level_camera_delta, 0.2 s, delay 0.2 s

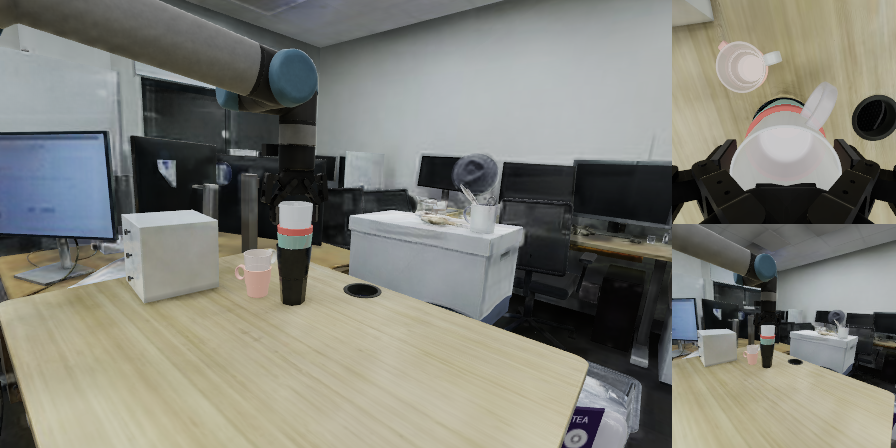R -80 143 731, 0 100 0, 83 0 56, 85. Camera 329, 1 20 98, 100 -5 0

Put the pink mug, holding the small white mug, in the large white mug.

R488419504501480500501
